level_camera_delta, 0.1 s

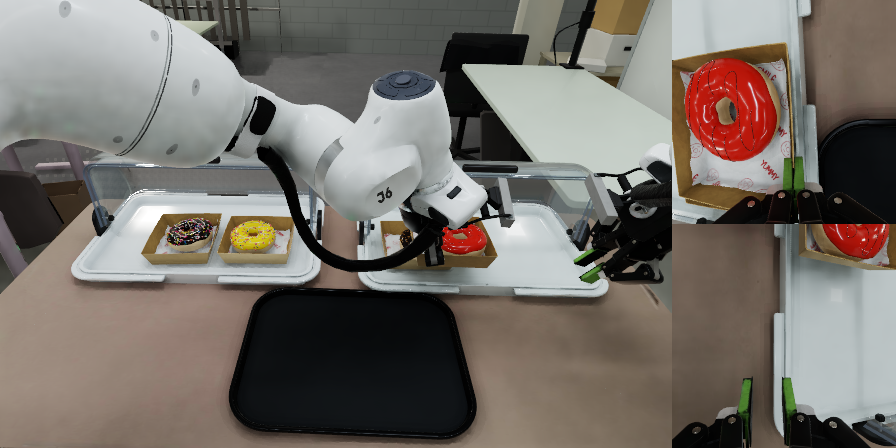R 406 431 509, -37 89 28, 3 -29 96, 23. L 174 451 557, 29 92 27, -3 29 -96, 3. Camera 546, 1 57 82, 100 -1 0

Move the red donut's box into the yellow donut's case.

R535498498500500500499 L531500516500500501497
